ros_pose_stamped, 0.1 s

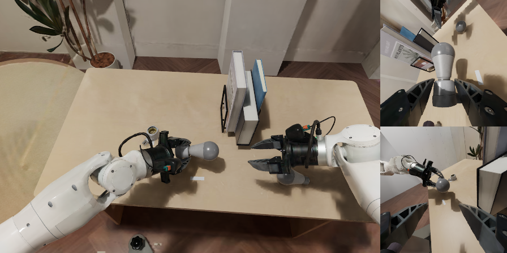R 520 -98 157, 1 90 -44, 91 -19 -37, 73. L 525 94 111, 61 -59 -52, -71 -13 -69, 41. Camera 175 23 770, 55 10 -83, 17 -99 0
right_pose: {position: {x: 0.5197, y: -0.0984, z: 0.1568}, orientation: {x: -0.714, y: -0.457, z: -0.290, w: 0.444}}
right_gripper: {position: 0.0732}
left_pose: {position: {x: 0.5245, y: 0.0938, z: 0.1114}, orientation: {x: -0.573, y: 0.657, z: -0.488, w: 0.041}}
left_gripper: {position: 0.0411}

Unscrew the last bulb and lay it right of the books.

right_pose: {position: {x: 0.5183, y: -0.0967, z: 0.1555}, orientation: {x: -0.713, y: -0.444, z: -0.289, w: 0.459}}
right_gripper: {position: 0.0737}
left_pose: {position: {x: 0.5257, y: 0.0826, z: 0.1124}, orientation: {x: -0.556, y: 0.668, z: -0.493, w: 0.043}}
left_gripper: {position: 0.0000}
